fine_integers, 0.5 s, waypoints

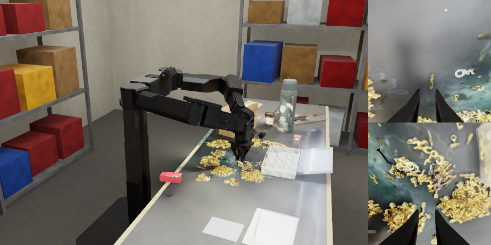R 610 -101 58, 1 0 -100, 95 -32 1, 23. L 588 106 31, -2 -1 -100, -20 -98 2, 21. Base. Camera 917 -1605 792, -34 87 -34, 93 37 0
61047,-10112,5825,25478,18303,133,2273,58781,10592,3069,31094,-3199,-235,2072,0,0,0

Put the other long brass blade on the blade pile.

61018,-10109,5784,25478,18310,123,2392,58837,10436,2503,31160,-3243,-246,2200,0,0,4
